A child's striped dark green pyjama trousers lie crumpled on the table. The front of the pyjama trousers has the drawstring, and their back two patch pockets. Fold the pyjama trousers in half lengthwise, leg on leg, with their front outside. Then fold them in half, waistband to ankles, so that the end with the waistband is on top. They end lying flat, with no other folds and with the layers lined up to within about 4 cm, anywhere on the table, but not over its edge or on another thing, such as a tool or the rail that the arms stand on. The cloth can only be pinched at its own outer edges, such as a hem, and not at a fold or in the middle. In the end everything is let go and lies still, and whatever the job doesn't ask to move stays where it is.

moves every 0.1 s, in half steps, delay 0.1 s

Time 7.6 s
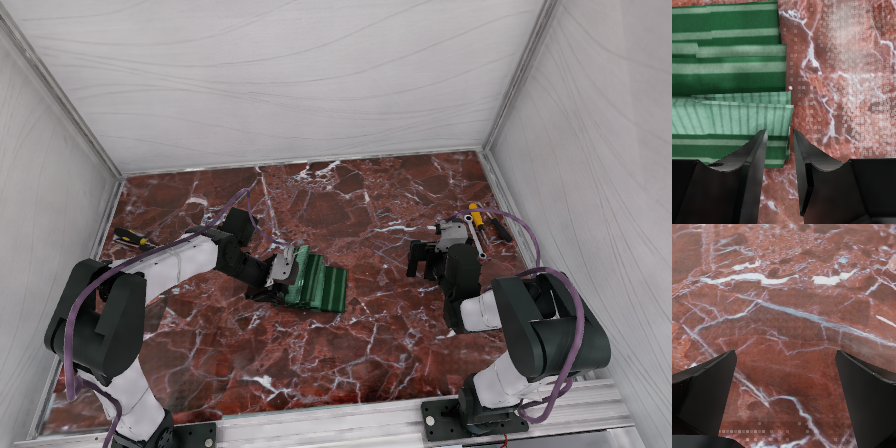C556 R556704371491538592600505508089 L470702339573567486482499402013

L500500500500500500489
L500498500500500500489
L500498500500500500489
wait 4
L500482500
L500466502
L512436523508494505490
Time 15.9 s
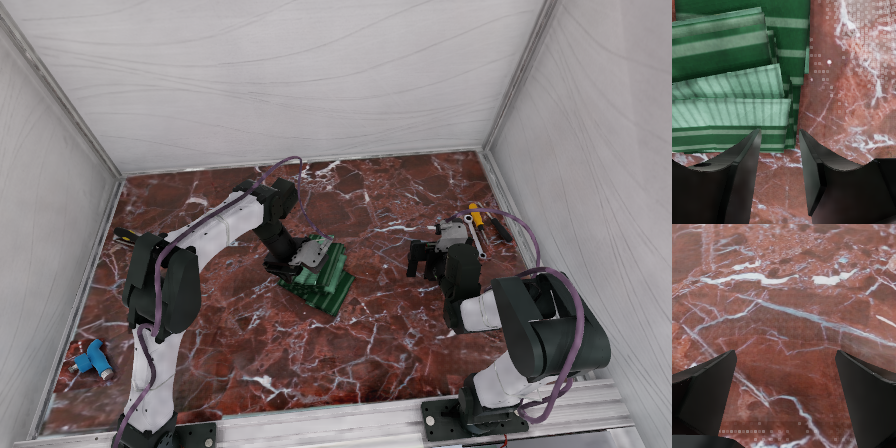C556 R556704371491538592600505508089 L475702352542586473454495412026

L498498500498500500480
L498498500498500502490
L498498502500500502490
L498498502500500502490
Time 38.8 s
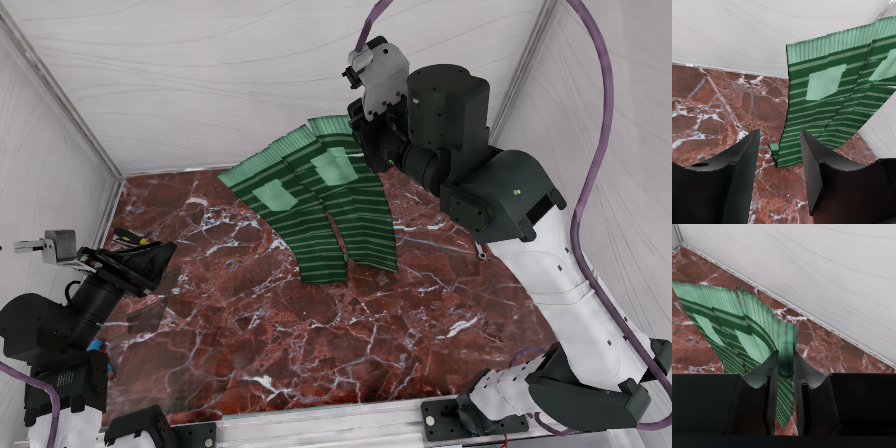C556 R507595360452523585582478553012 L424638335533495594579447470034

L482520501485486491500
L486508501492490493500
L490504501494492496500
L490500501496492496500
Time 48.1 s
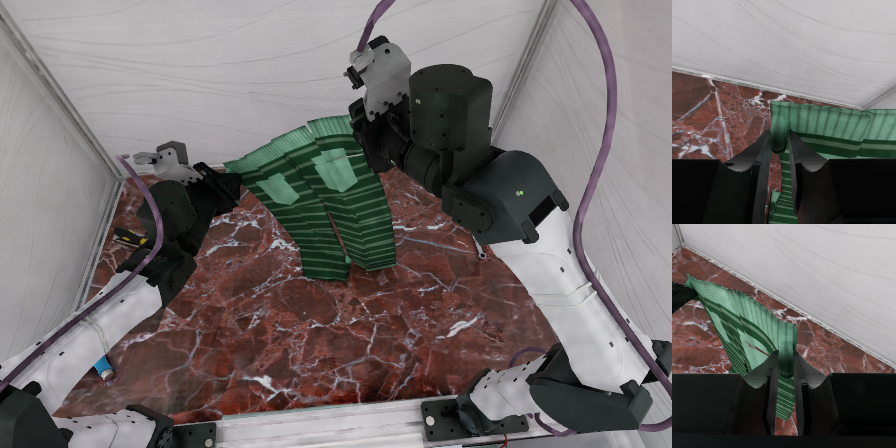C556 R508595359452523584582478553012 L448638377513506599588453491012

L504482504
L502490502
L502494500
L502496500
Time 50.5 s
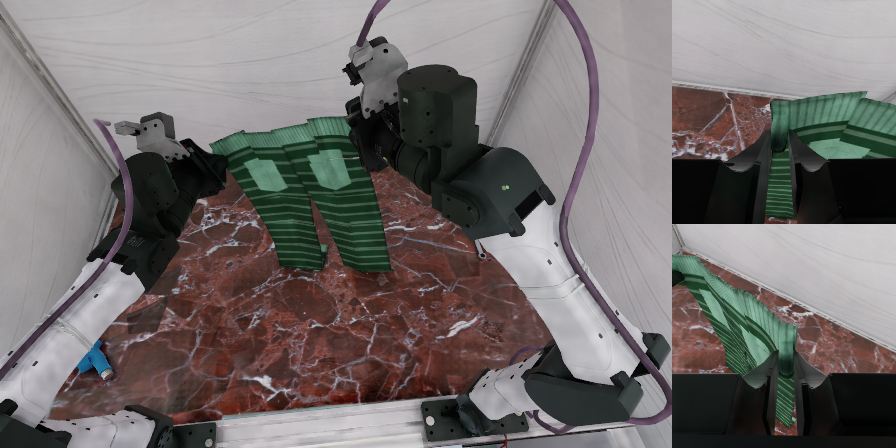C556 R506599363456526586587489548012 L442621376511510599594466493012

R503554542483528517490 L458492449467504538490
R503550542483530517490 L456502448463504541490
R499548544483530517490 L456492450463502541490
R497550544483530515490 L457484456467502538490
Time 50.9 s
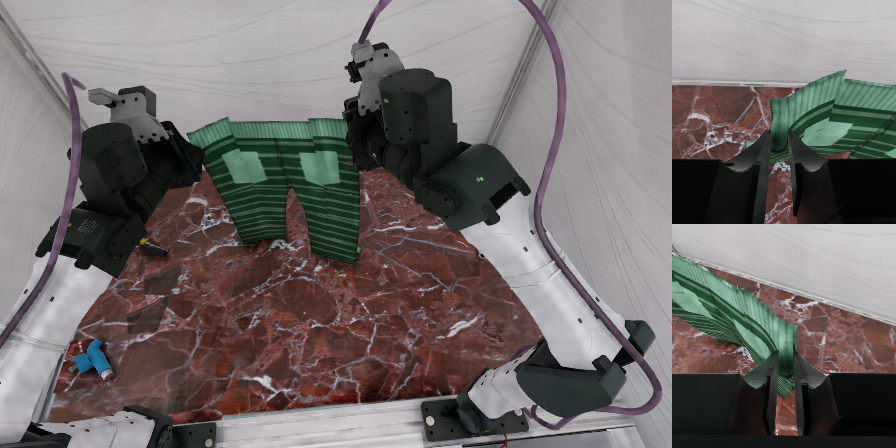C556 R506604367462530588592498540012 L437613371509520598598480495012

R483540533487526511490 L475508464467500532490
R476524520491524509490 L486528471468498526490
R461504507498520506490 L506536476474496518490
R446494496500518504490 L520530479481494513490
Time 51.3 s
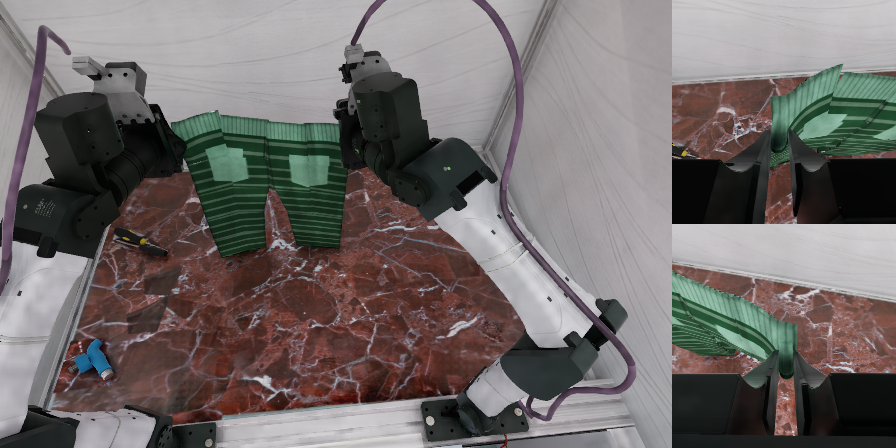C556 R501610372470535589595506530012 L433608367506530595600493496012

R435488487502514500490 L538514479491496509490
R433490485504514498490 L544498481498496506490
R435486483508510497490 L539482483506498502490
R439482481510506497490 L537470485510500499490
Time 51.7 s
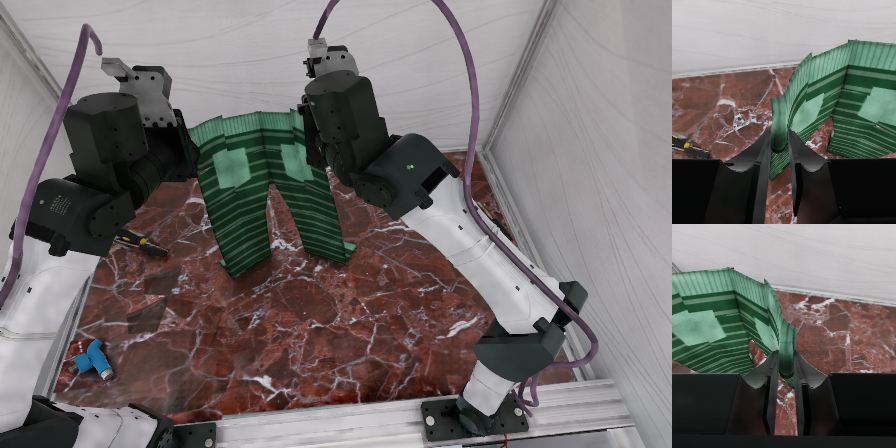C556 R489607370470531590595507530012 L440608366506532595600497494012

R467486487508506497490 L521476488508500499490
R467472487514502501490 L523460488515504493490
R461462485520496504490 L529446486523510492490
R442444477527490510490 L540430479531518486490
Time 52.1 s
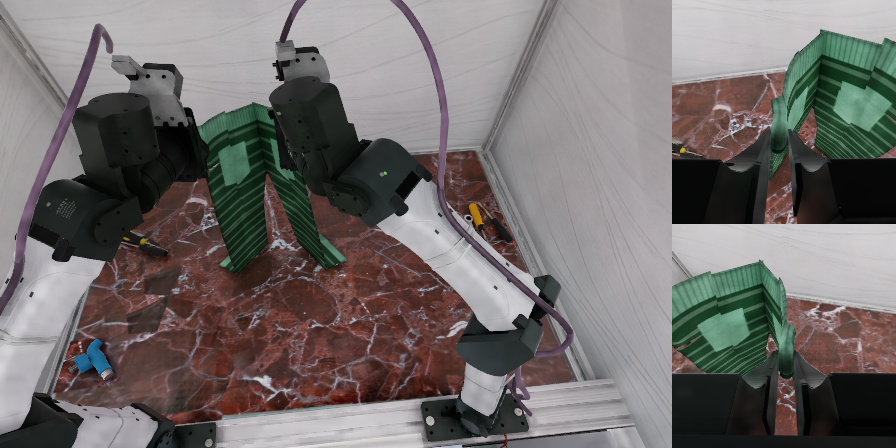C556 R480603367468526591595507532012 L445605364509528596600498492012

R428434472533486517490 L546418472535524483490
R426432472537486519490 L545414465540528479490
R430436474536488521490 L549420464538530477490
R448446478531492518490 L547440470532528480490
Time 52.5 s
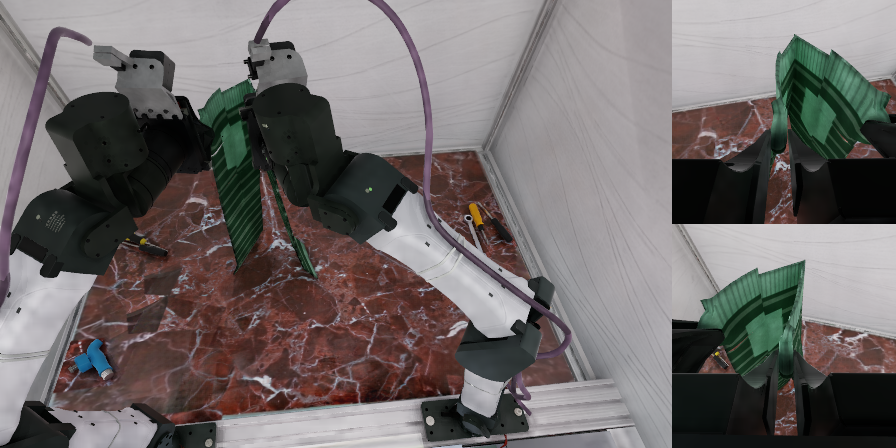C556 R467595362457509590590511542012 L450593361519510598598492481012

R463446481527494516490 L544454477525526484490
R485458489519498512490 L531474484517518489490
R498476496512502505490 L523490488509514493490
R502494498506502500490 L515500487504510496490
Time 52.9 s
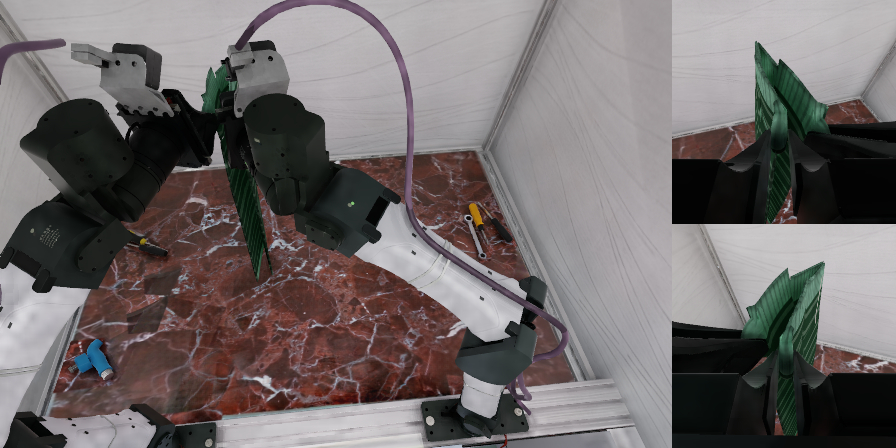C556 R462588360453496588587514547012 L454587360527498596596489473012

R504502496 L513504487502508498490
R504506496 L511506487500506498490
R504508496502502494490 L509508489500506498490
R504504496 L509506489
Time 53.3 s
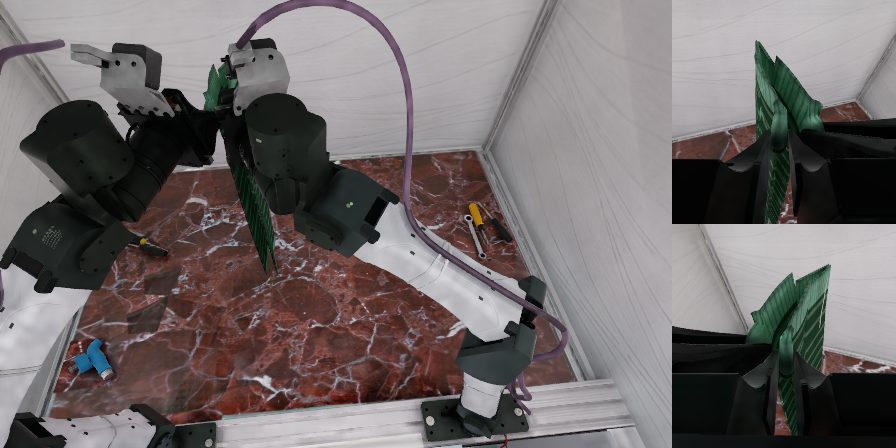C556 R462589361453496588587513547012 L455587360529497596595488471012

R506496494 L505502492
R508488495 L504498496
R508488497
R506492498
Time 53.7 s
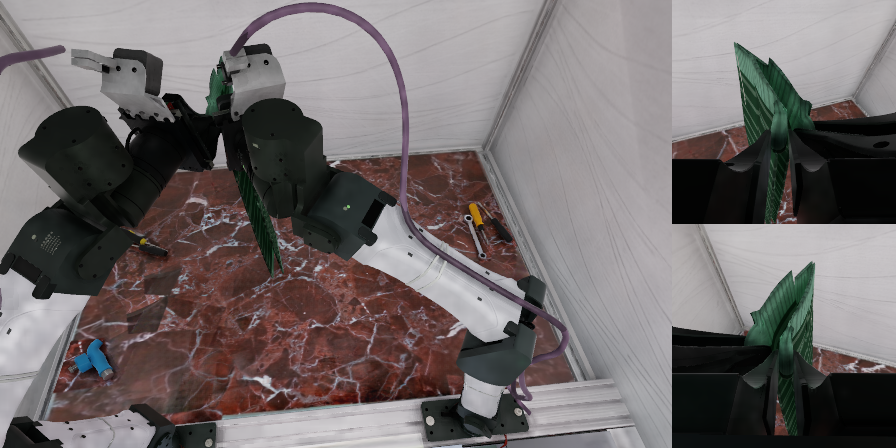C556 R462589360454496589588511546012 L456587358530497595595488469012

hold
L500504502
R498506502 L500504502
R498506500 L500504502
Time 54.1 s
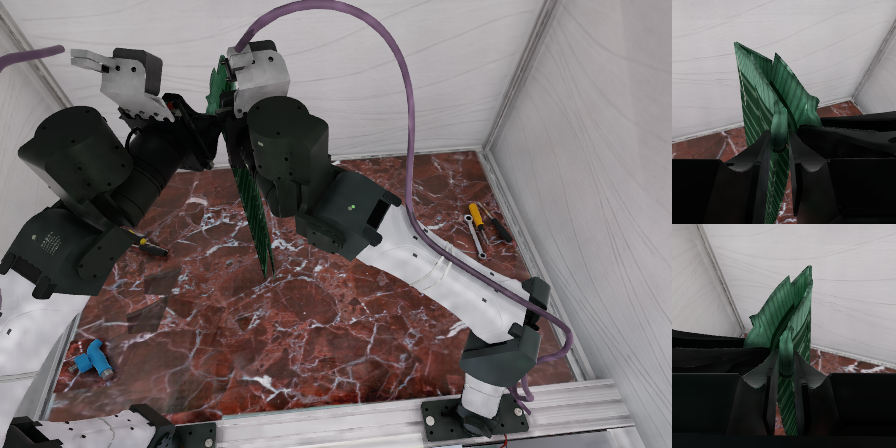C556 R463587360454495589588512546012 L456587358531496595594488469012

R498506500 L500504502
hold
hold
hold
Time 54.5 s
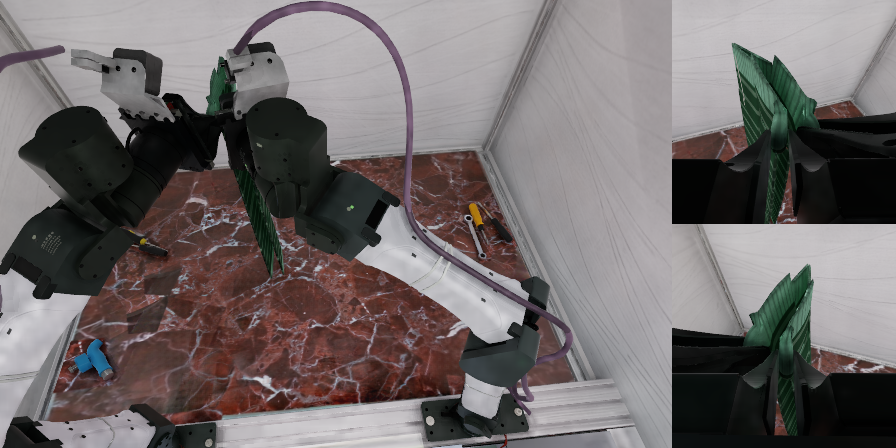C556 R463588360454495589588511546012 L456587358531497595594488469012

hold
hold
hold
hold
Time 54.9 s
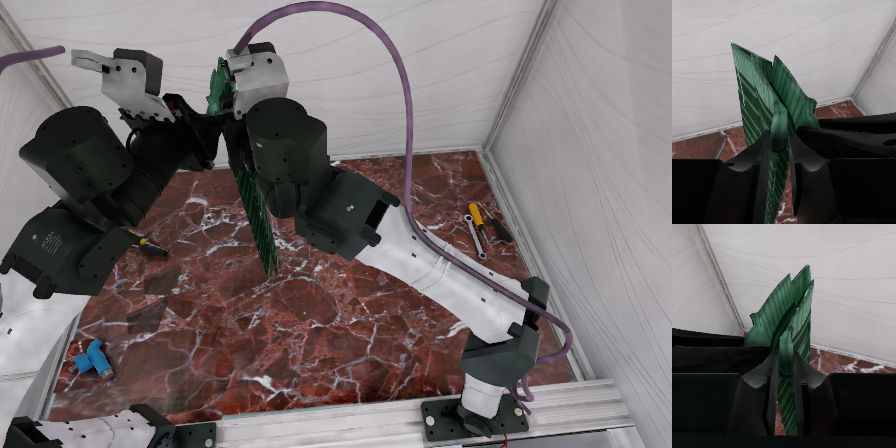C556 R463588360454495589588511546012 L456588358531497595594488469012

hold
hold
hold
hold
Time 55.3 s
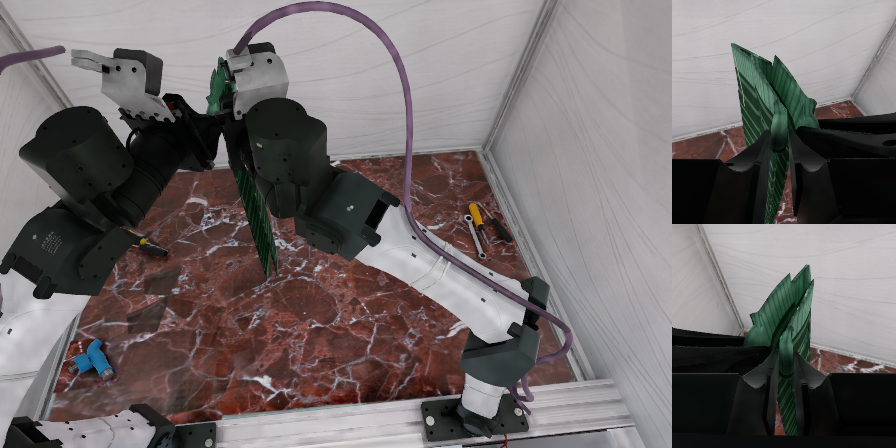C556 R463588360454496589588511546012 L456588358531497595594488469012

hold
hold
hold
hold
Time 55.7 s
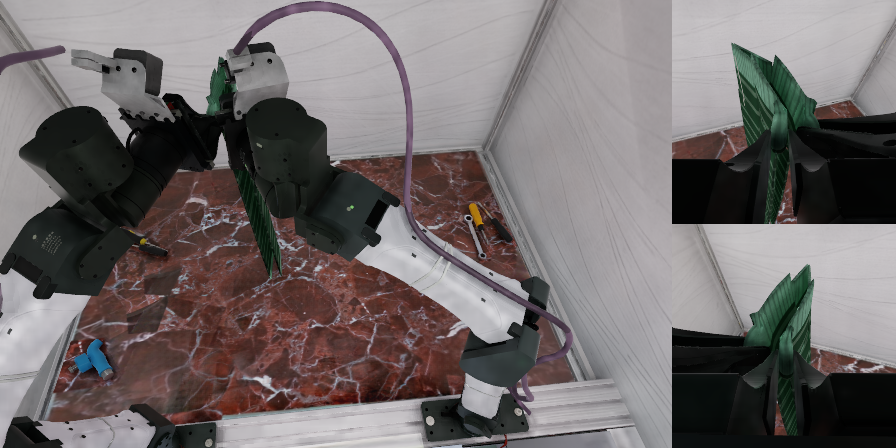C556 R463588360454496589588511546012 L456588358531497595594488469012

hold
hold
hold
hold
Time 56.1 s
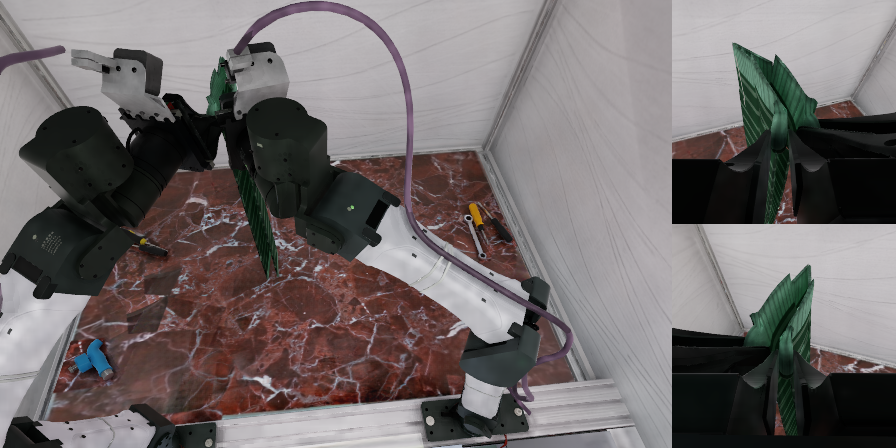C556 R463588360454495589588512546012 L456588358531497595594488469012

hold
hold
hold
hold
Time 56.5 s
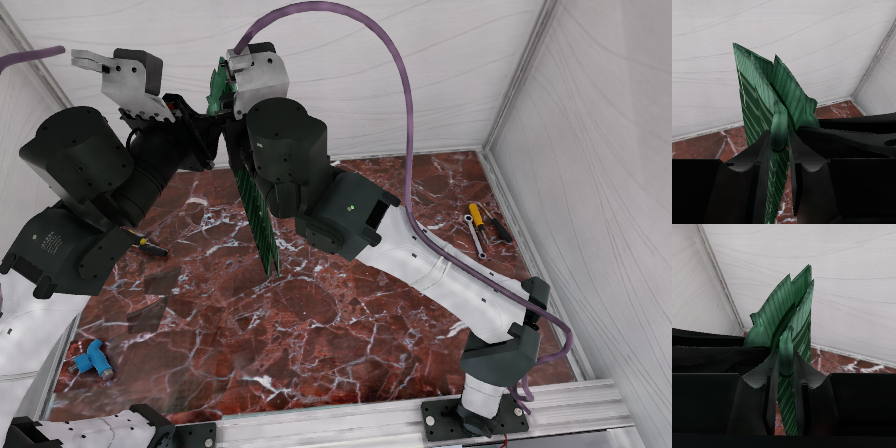C556 R463588360454495589588512546012 L456588358531497595594488469012

hold
hold
hold
hold
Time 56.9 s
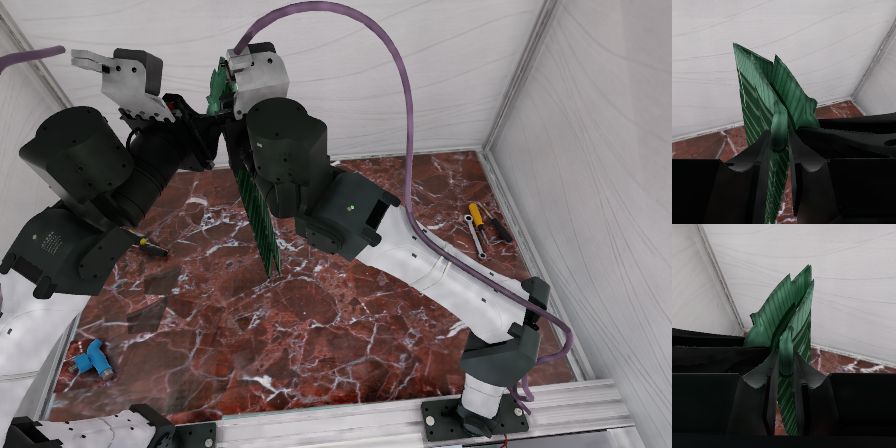C556 R463588360454495589588512546012 L456588358531497595594488469012

hold
hold
hold
hold
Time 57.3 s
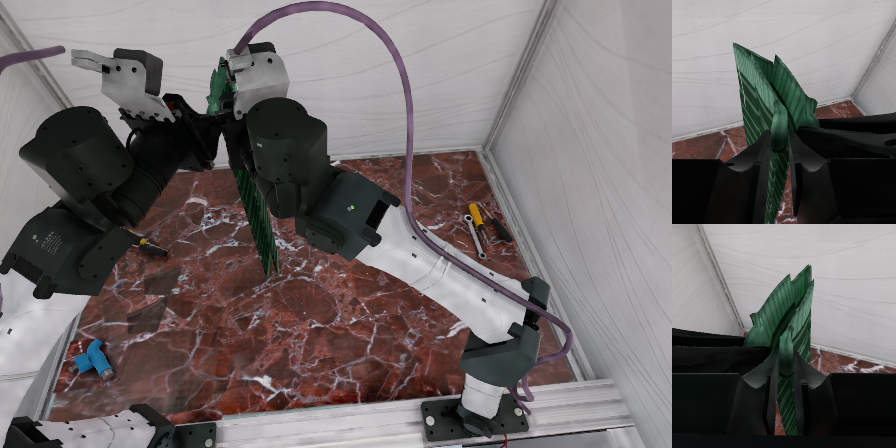C556 R463588360454495589588512546012 L456588358531497595594488469012

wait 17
R508508501 L508508501
R516516501 L516516499
R528522502 L530524500
R540518505 L540520497
R552512506502502506490 L548512498
